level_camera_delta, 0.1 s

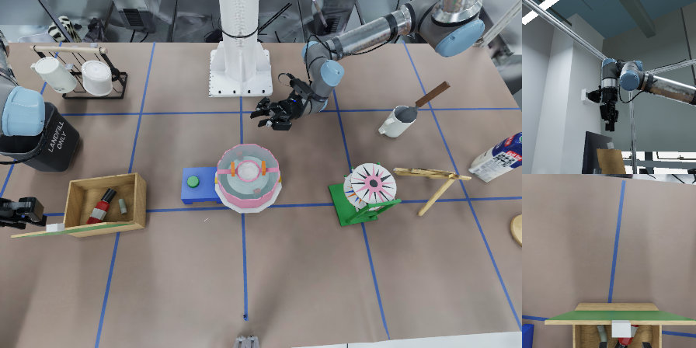R -428 503 119, 0 100 3, -99 0 -16, 33. L 18 623 468, -74 -37 -57, -60 -2 80, 36. Camera 823, 4 91 42, 100 -4 0

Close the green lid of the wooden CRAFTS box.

R500524501500500501513 L500500500500500500501
